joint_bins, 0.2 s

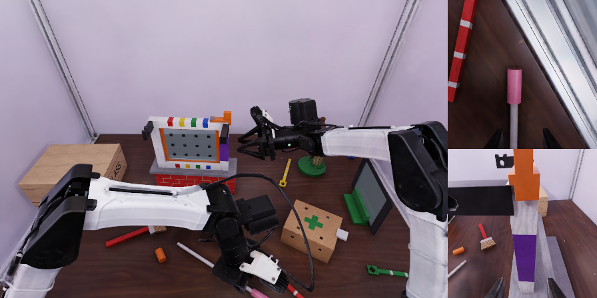R joints 24 116 83 8 -60 -22, 413 -57 208, 6 97 -22, 100 -7 0, 40. L joints -73 126 102 -56 15 47, 100 -54 55, -19 -23 -95, -86 51 5, 36. Camera -158 -20 663, 77 2 -64, 2 -100 -1

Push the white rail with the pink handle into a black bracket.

128 128 128 128 128 128 107 128 128 128 128 128 127 101
